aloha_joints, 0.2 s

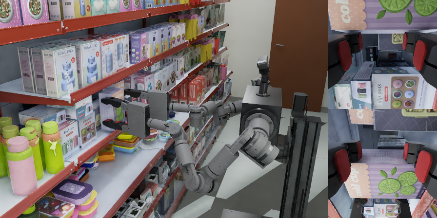R joints 165 -115 7 49 -18 -72 -1, 873 -8 131, 100 3 -1, -1 1 -100, 106. L joints -124 -88 137 -101 29 50 43, 891 157 134, 96 -28 -1, 1 5 -100, 106. Torso joints 521. Base. Camera 62 1697 774, 29 -89 -34, -95 -31 0
[-2.165, -1.539, 2.385, -1.767, 0.507, 0.872, 0.751, 1.00, 2.884, -2.010, 0.116, 0.854, -0.310, -1.248, -0.016, 1.00, 0.521, 0.000, 0.000, 0.000]

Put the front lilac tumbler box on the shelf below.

[-2.174, -1.539, 2.385, -1.774, 0.496, 0.882, 0.759, 1.00, 2.884, -2.010, 0.133, 0.859, -0.317, -1.245, -0.027, 1.00, 0.526, 0.000, 0.000, 0.000]
